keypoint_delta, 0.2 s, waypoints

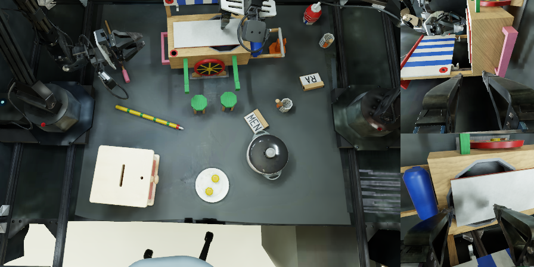R 91 680 472, -25 97 -1, -97 -25 -5, 59. L -181 696 440, 97 0 26, 0 100 1, 28. Camera 818, -1 97 22, 100 1 0

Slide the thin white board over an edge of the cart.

R477503496504500500495498498 L500500500500495500500504500
